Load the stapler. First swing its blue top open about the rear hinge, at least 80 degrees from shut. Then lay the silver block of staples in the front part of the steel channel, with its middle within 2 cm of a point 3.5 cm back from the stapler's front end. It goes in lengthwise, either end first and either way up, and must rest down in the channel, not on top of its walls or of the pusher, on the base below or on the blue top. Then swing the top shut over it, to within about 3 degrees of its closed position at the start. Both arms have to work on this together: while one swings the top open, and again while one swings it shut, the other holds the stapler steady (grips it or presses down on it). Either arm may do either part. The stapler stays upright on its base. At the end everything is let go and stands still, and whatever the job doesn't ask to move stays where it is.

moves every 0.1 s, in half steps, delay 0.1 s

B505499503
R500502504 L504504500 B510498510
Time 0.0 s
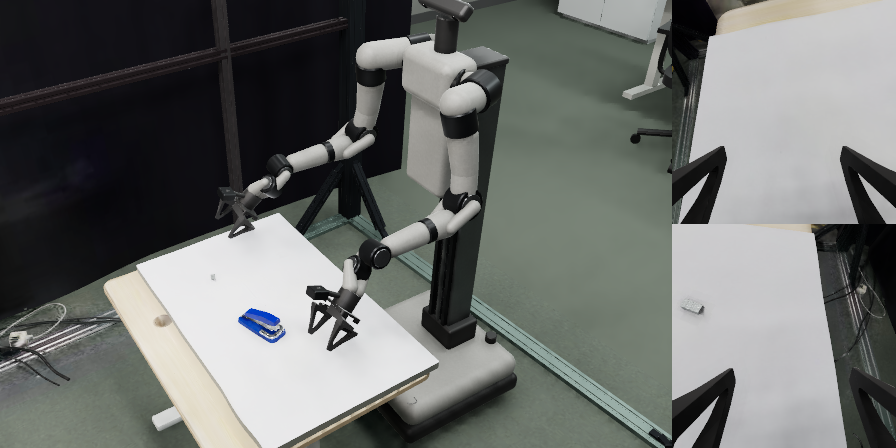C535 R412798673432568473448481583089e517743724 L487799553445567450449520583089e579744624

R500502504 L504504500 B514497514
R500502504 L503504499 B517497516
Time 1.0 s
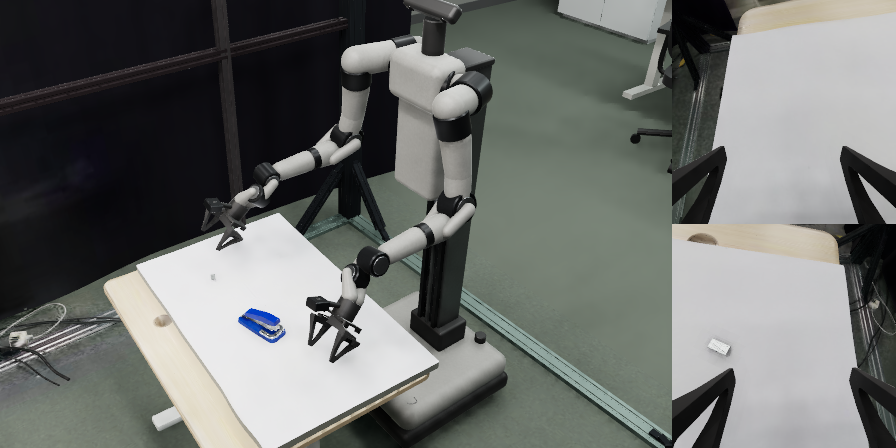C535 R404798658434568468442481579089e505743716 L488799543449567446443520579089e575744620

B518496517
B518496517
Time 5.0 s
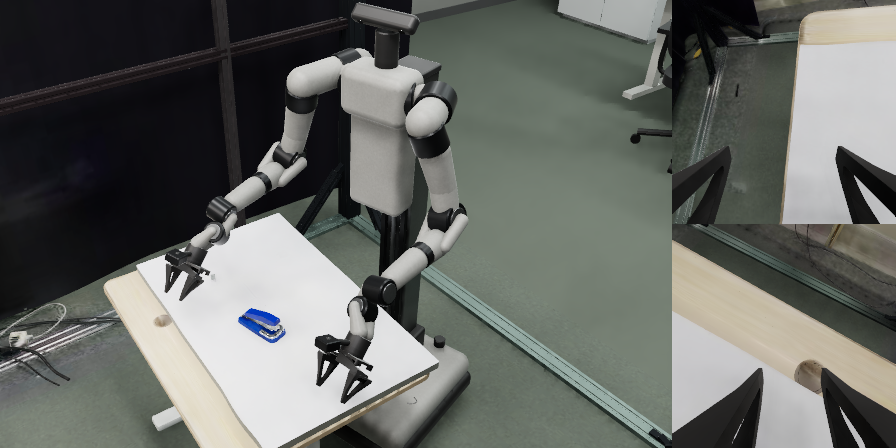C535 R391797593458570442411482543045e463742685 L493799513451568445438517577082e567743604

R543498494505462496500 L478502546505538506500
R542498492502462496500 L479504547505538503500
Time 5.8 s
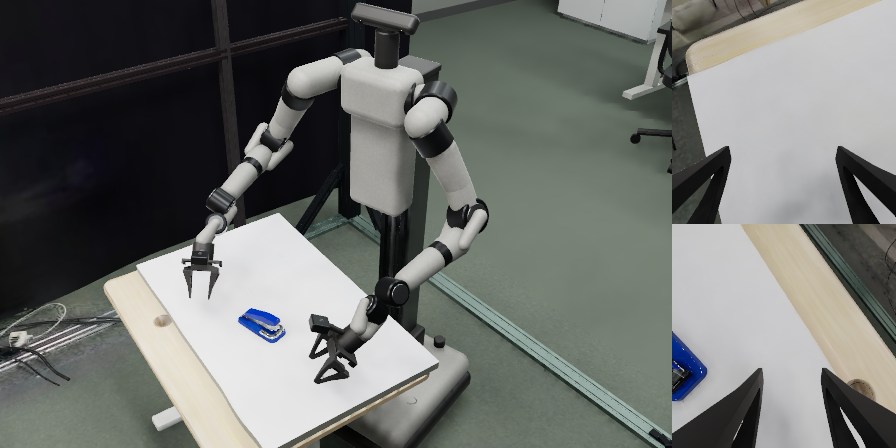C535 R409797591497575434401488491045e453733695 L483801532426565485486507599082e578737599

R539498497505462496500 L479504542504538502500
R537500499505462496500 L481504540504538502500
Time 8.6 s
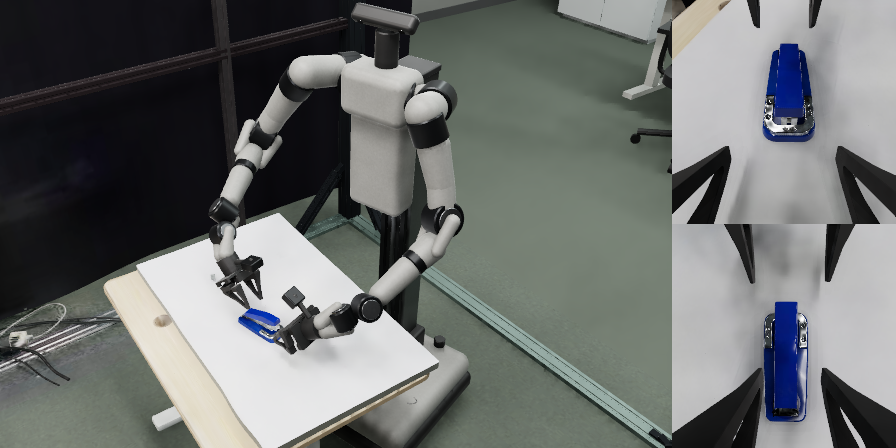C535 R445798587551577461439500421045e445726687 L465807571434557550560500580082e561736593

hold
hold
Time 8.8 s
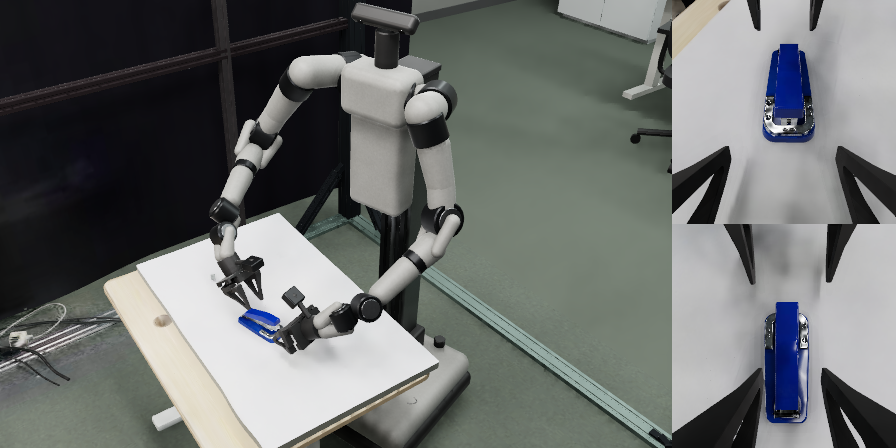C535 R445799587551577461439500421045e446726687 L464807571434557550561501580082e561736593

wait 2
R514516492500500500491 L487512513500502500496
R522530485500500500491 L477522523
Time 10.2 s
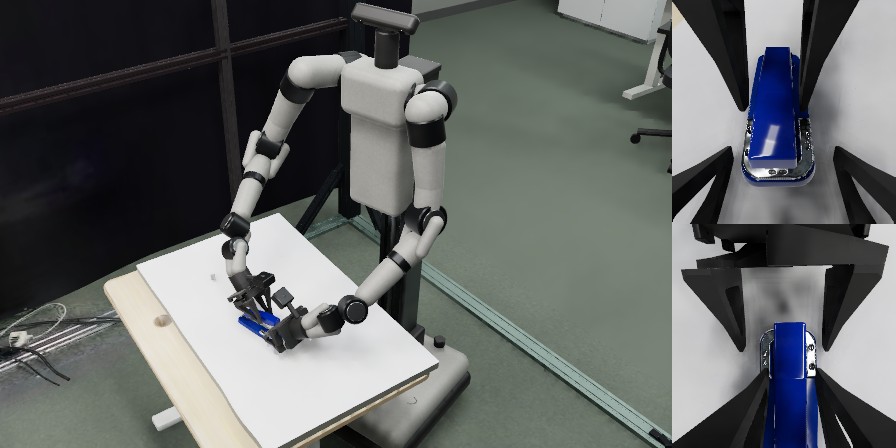C535 R452808582550577460438499422036e450731681 L457815580436557552562500578079e552738597

R505506496 L495502497
R504502499 L498498494
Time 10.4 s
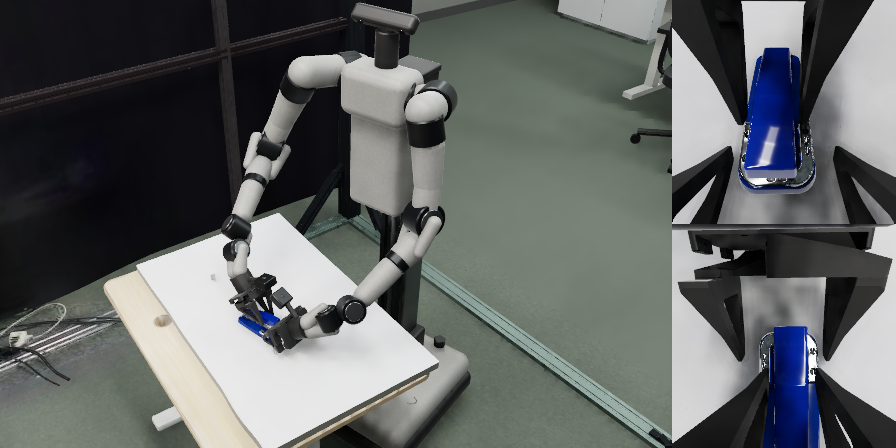C535 R453809582550577460438500422036e451731681 L456816581436557552562500578079e551738597

L499498493
L499498493
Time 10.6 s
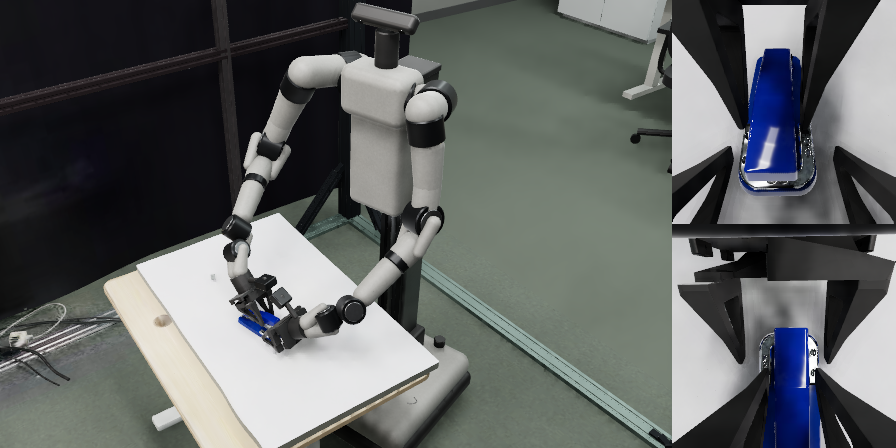C535 R453809582550577460438500422036e451731680 L456816581436556551562500578079e550738597

L499498493
L499498493
L499498496
hold
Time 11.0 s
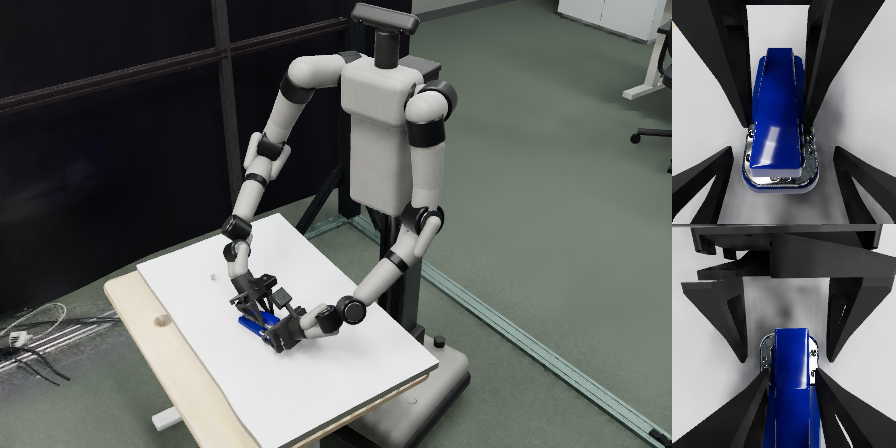C535 R453809582550577460438499422036e451731680 L456816580435557551562500578079e550738597

hold
hold
R498500501500500500492 L500500500500502500460
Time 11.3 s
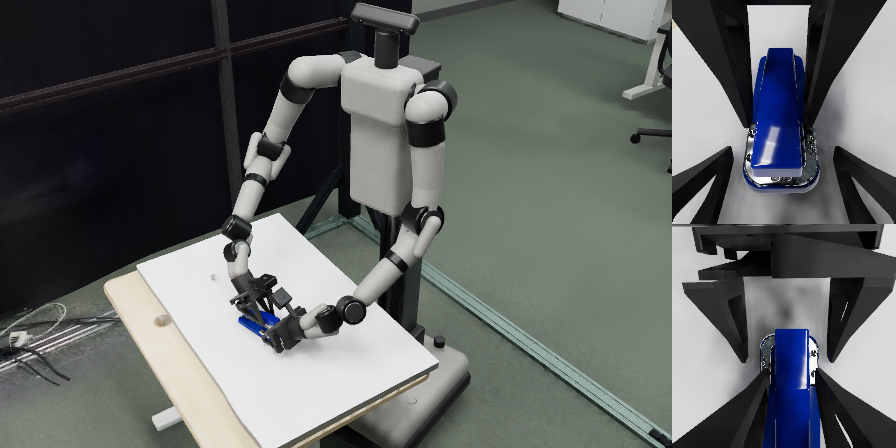C535 R453809581550577460438499422036e451731680 L456816580435557551562500578079e550738597

R500500500500500500492 L500500500500502500460
R500500500500500500495 L502500499500500500460
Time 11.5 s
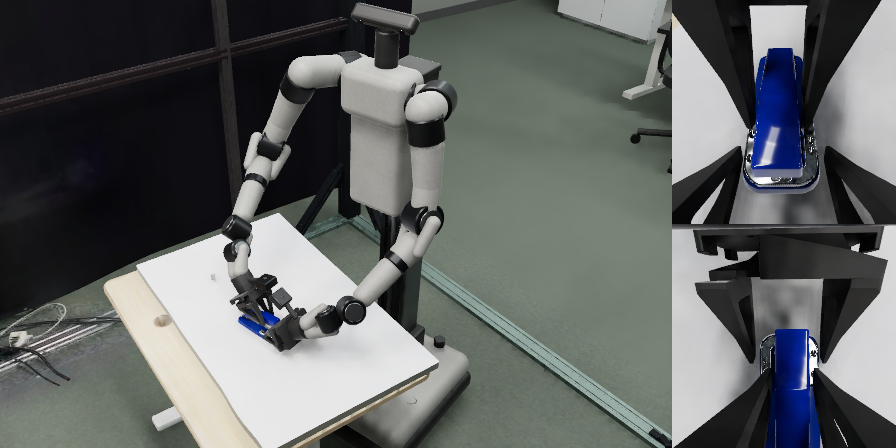C535 R453809581550576460438499422032e451731680 L456816580435556551562500578064e550737597

L502500499500500500460
L501500502500500500460
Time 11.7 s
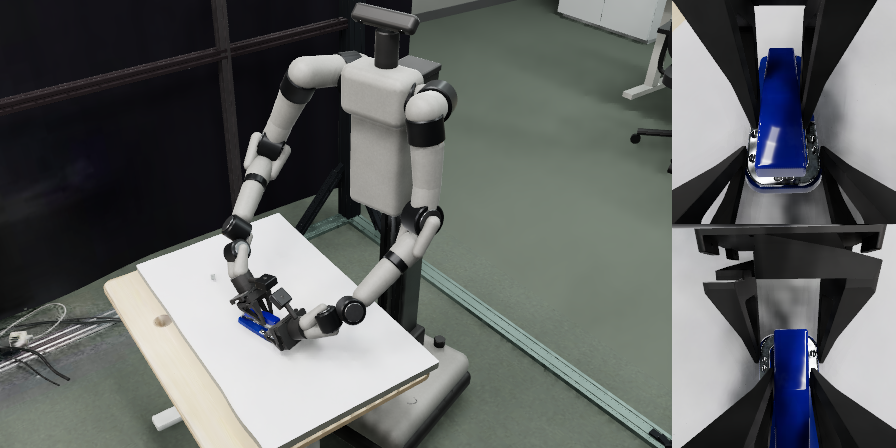C535 R453809581550576460438499422027e451731680 L456816580435556551562501578056e550737596

L501500502500500500460
hold
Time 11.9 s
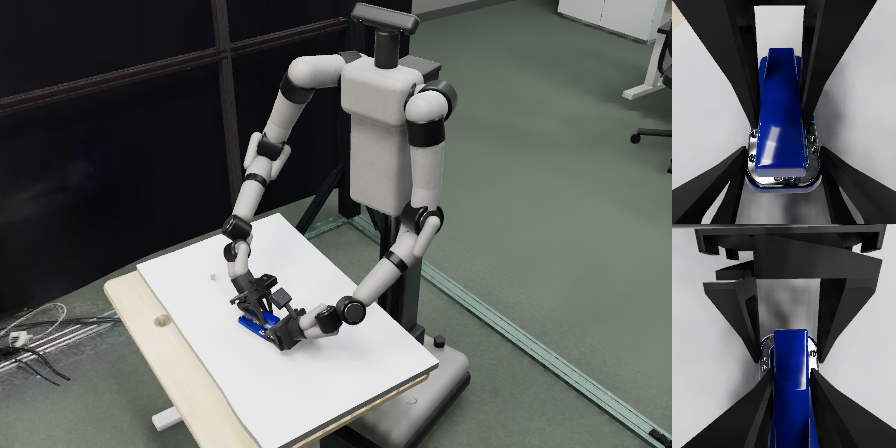C535 R453809581550576460438499422027e451731680 L456816580435557551562501578056e550737596

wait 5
R500500500500500500495
R500500500500500500495
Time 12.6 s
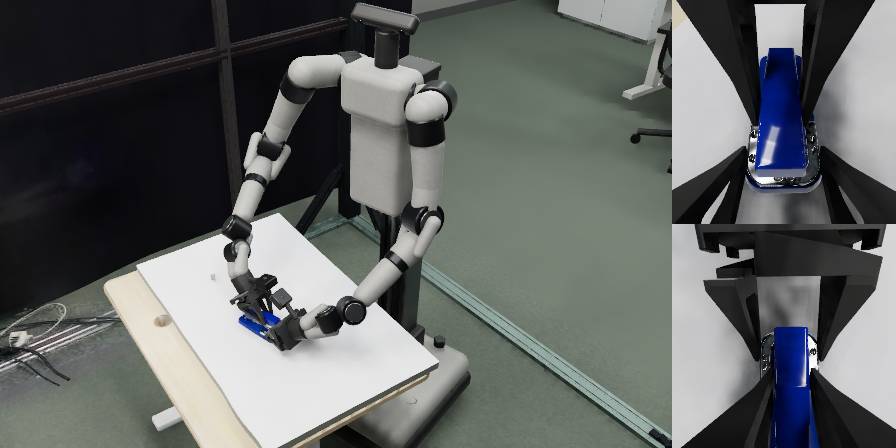C535 R453809581550576460438499422026e451731680 L456816580435557551562501578056e550737596

R500500500500500500495
R499500498500500500495
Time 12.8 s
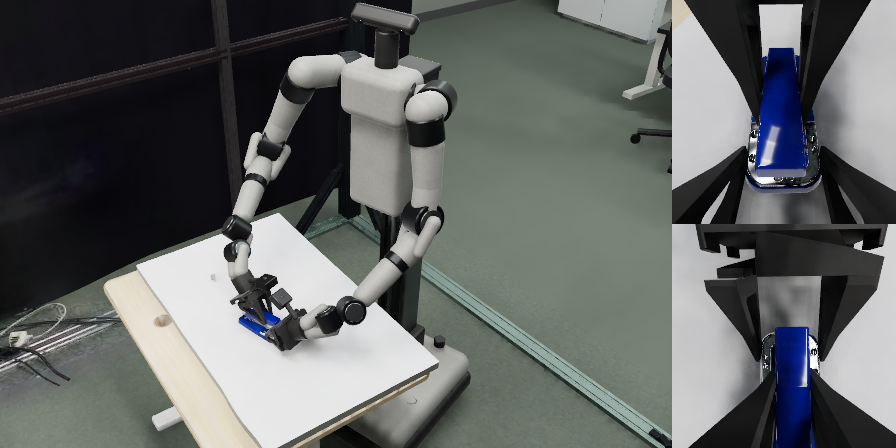C535 R453809581550576460438499422023e451732680 L456816580435557551562501578056e550737596

R499500498500500500495
R497500500500500500495
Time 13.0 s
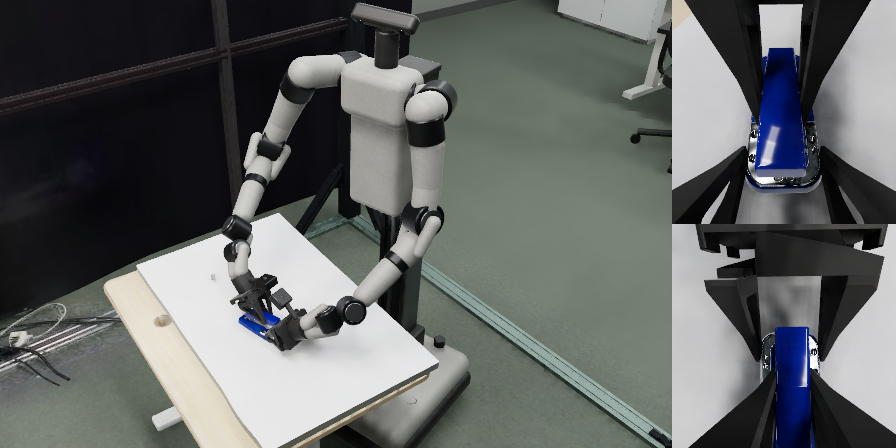C535 R453809581550576460438499421023e451732680 L456816580435557551562501578056e550737596

R495486504502502499509
R492472506
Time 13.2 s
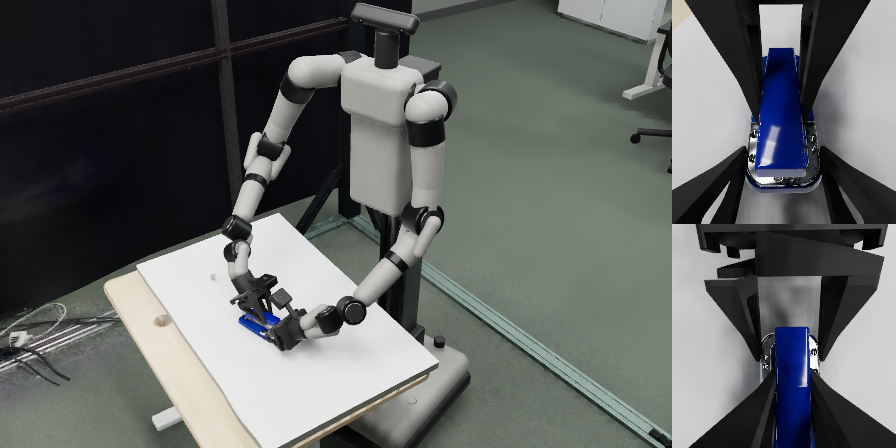C535 R453809582550576460438499422023e451731681 L456816580435557551562501578056e550737596

R481452515
R470442524
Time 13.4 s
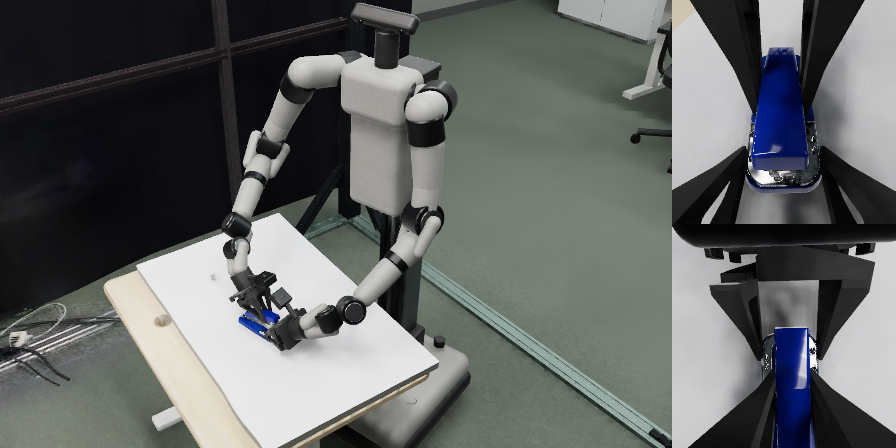C535 R453807582550576459437500422023e450731682 L456815580435557551563501578056e550737596

R457448536
R445458543
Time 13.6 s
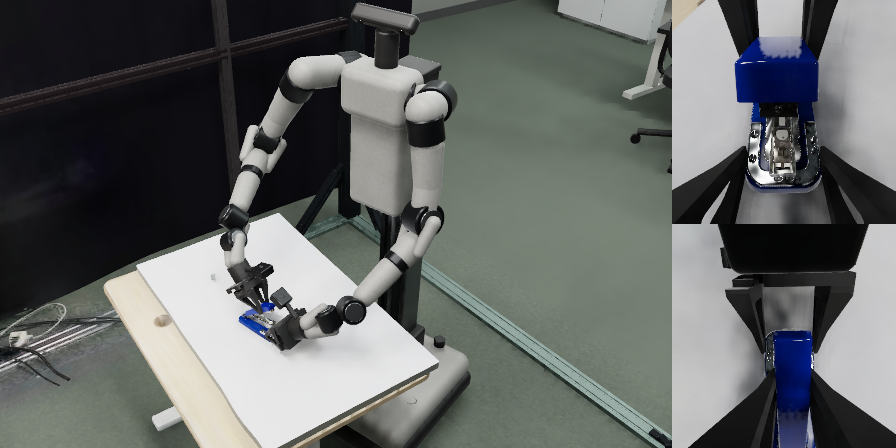C535 R450801584551576459437500422023e447728686 L456816580436557551563501578056e550737597

R439478548
R436490551
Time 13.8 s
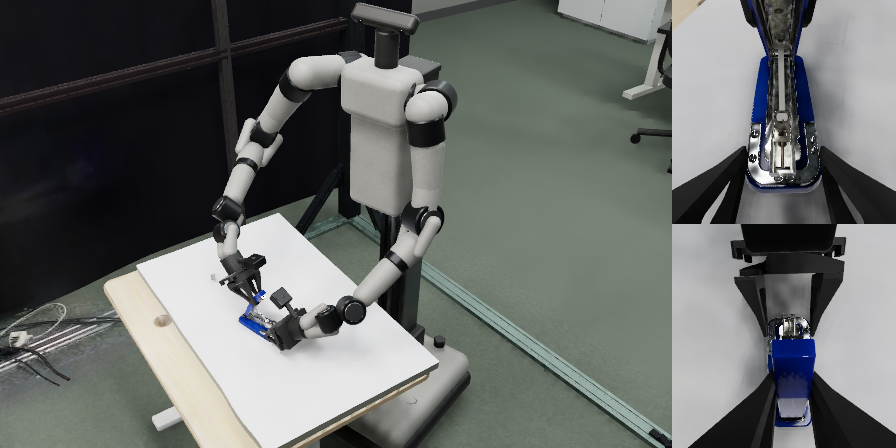C535 R445797588551576459437500422023e445725690 L456816580435557551563501578056e550737597

R436508551
R436524551
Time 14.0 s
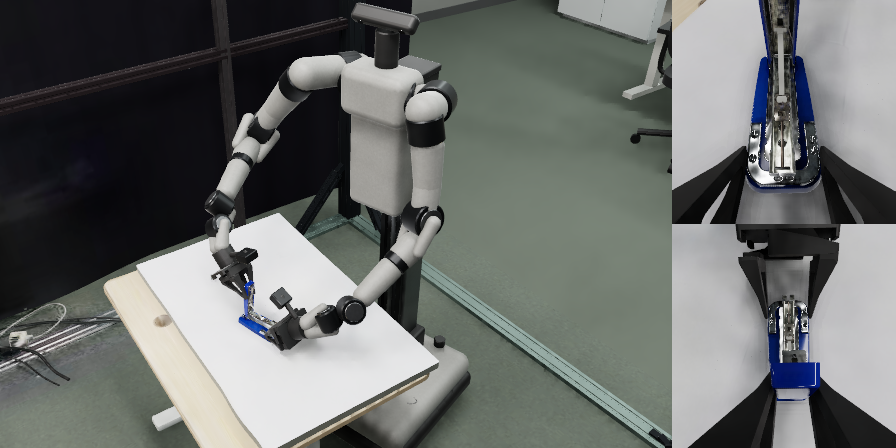C535 R440796592551575459438499422023e444723692 L456815580435557551562501578056e550737597

R443542545
R457548536
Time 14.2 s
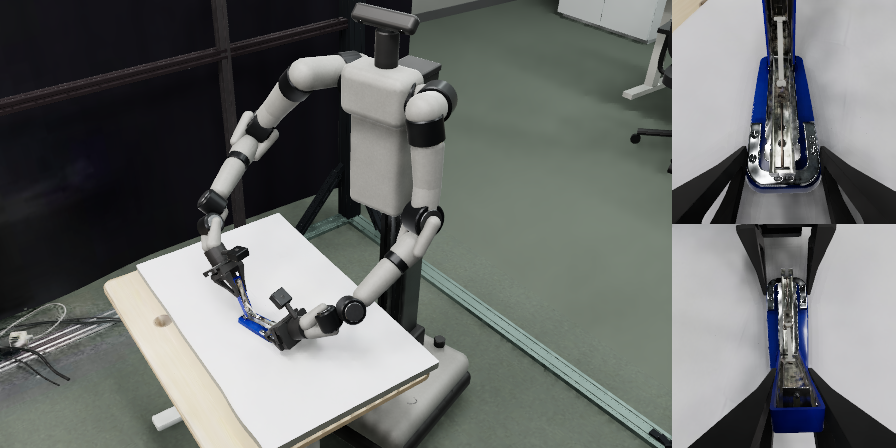C535 R434799597551576459438499422023e443723692 L456815580435557551562501578056e550737597

R476534521
R490528510
